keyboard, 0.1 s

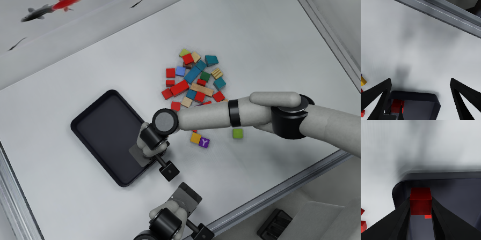R -92 991 87, 0 100 1, -76 0 -65, 28. L -15 915 -83, 1 100 -3, -65 -2 -76, 89. Camera 1041, 0 98 18, 100 0 0

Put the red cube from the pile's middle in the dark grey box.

R> f3 x5
